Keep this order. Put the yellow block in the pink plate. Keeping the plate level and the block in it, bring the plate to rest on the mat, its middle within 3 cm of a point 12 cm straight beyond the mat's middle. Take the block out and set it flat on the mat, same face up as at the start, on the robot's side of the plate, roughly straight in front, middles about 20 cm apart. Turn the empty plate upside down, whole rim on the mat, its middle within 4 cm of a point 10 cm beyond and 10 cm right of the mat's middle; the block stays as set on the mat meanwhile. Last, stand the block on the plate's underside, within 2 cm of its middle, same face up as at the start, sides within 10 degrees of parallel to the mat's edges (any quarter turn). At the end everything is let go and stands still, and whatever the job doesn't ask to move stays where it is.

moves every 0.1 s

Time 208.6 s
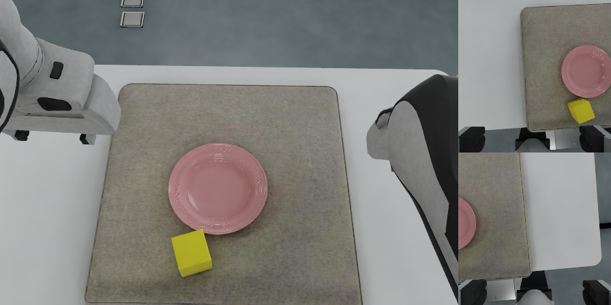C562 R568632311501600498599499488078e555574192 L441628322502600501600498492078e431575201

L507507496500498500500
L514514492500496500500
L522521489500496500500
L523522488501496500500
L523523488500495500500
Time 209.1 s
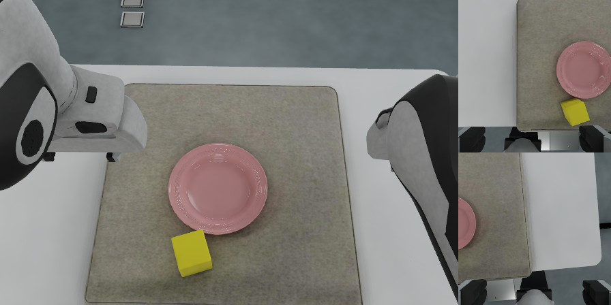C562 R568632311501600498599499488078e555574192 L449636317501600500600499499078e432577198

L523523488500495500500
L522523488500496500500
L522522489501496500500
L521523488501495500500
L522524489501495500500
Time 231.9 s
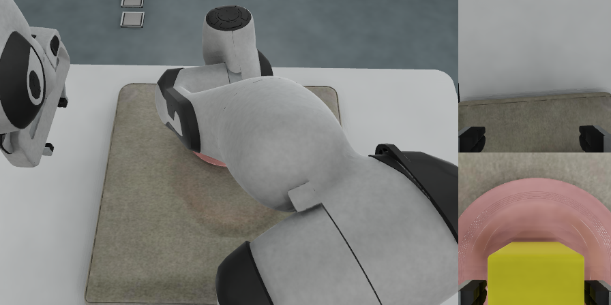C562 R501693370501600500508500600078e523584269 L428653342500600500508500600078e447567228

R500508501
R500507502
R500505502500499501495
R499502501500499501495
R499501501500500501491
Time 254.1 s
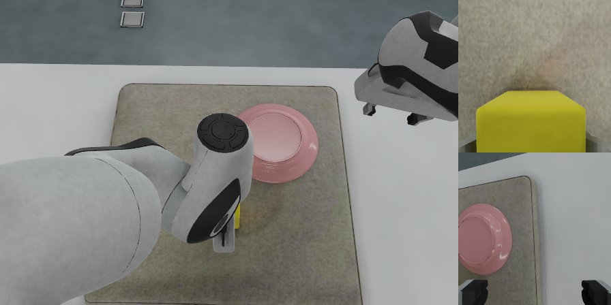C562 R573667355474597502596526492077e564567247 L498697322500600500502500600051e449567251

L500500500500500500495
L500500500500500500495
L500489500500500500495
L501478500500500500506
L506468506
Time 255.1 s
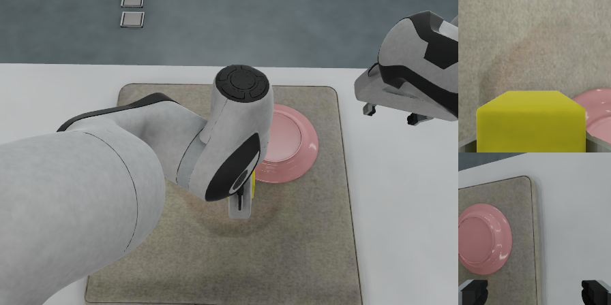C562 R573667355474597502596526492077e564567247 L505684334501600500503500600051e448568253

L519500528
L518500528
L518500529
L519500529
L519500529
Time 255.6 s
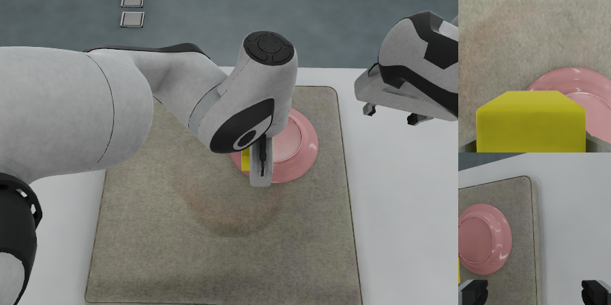C562 R573667355474597502596526492077e564567247 L514684347501600500503500600051e441573274

L518500528
L510500517
L509501514
L509501514
L511501517
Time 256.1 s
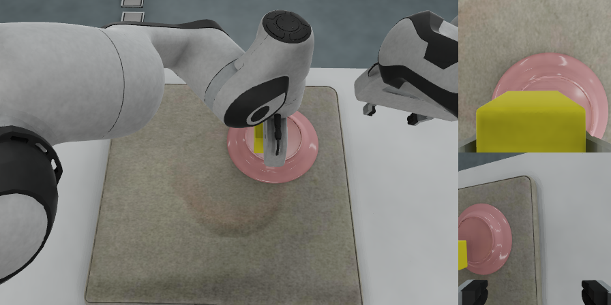C562 R573667355474597502596526492077e564567247 L520684356501600500503500600051e441579285

L508502514
L504503510
L504504507
L504505506
L503504507
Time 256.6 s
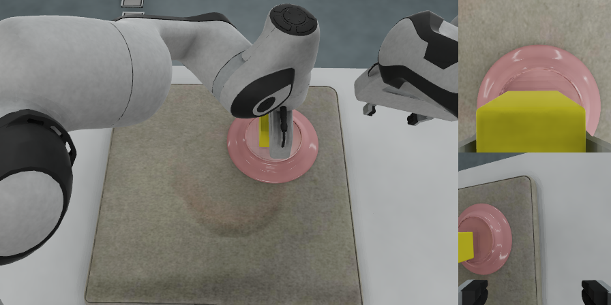C562 R573667355474597502596526492077e564567247 L523686361501600500503500600051e442583290

L503504507
L503505507
L503504505
L501502503
hold
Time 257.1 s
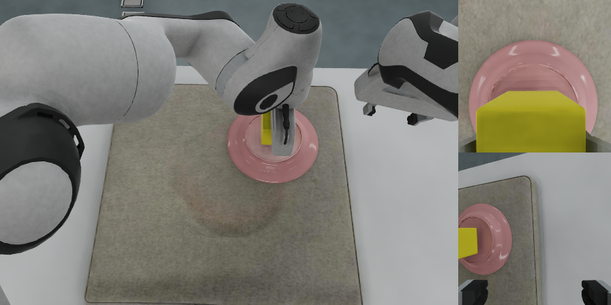C562 R573667355474597502596526492077e564567247 L524687363500600500502500600051e443585292

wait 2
L499503501
L499506501
L499508500
L499508500
L499505500
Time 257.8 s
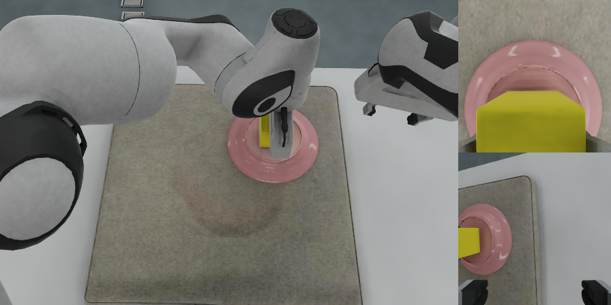C562 R573667355474597502596526492077e564567247 L523690363500600500502500600051e443585293

L500503500500500500527
L501501500500500500527
L501501500500500500518
hold
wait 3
L500492500
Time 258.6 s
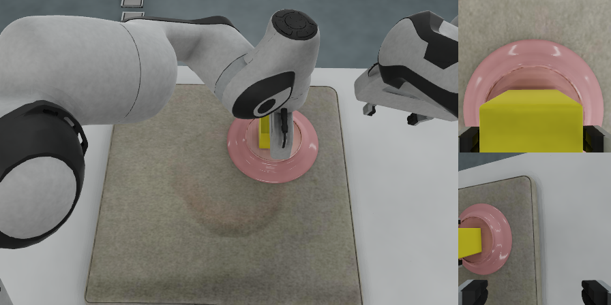C562 R573667355474597502596526492077e564567247 L524690363500600500502500600078e443585293

L500484500
L499471499
L499464498
L498462499
L499464499
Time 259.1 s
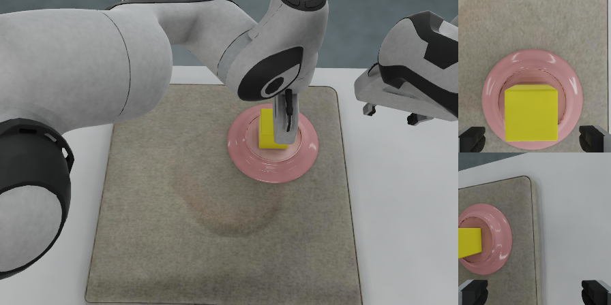C562 R573667355474597502596526492077e564567247 L524675364500600500502500600078e443580287

L499472499
L499480498
L499491498
L499497499
hold
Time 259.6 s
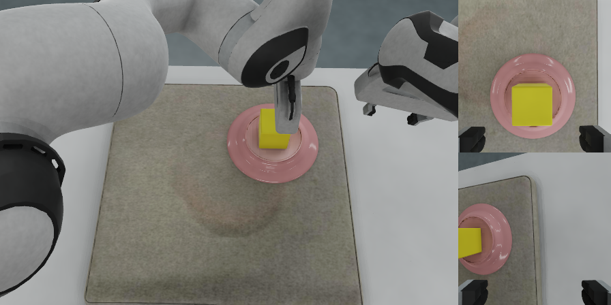C562 R573667355474597502596526492077e564567247 L524668364500600500502500600078e443578283

hold
hold
hold
hold
hold
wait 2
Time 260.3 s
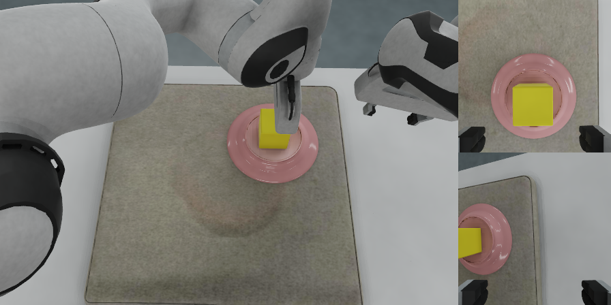C562 R573667355474597502596526492077e564567247 L524668363500600500502500600078e443578283

hold
hold
hold
hold
hold
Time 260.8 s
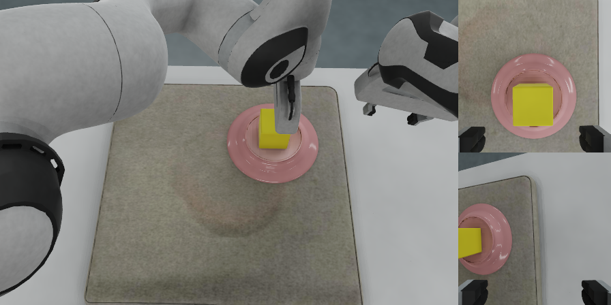C562 R573667355474597502596526492077e564567247 L524668363500600500502500600078e443578283

hold
hold
hold
hold
hold
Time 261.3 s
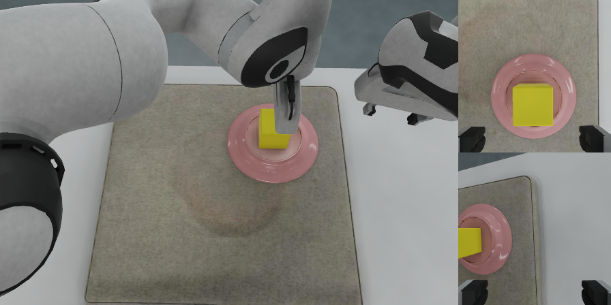C562 R573667355474597502596526492077e564567247 L524668363500600500502500600078e443578283

done
